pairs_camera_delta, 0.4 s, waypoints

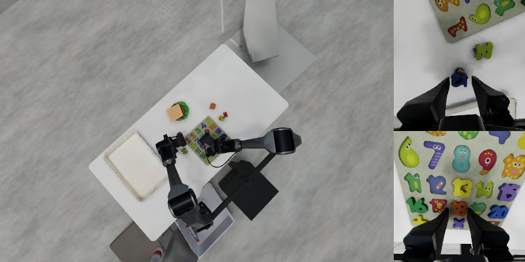R 105 99 918, 0 13 99, 69 -72 9, 36. L -148 95 898, 0 12 99, 42 90 -11, 46. Camera 943, 0 -12 -99

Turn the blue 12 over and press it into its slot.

R: position x=+0 y=+0 z=-1 grip=+1 | L: position x=+0 y=+0 z=+1 rotation rx=-0.1 ry=+0.0 rz=+0.1 grip=-13
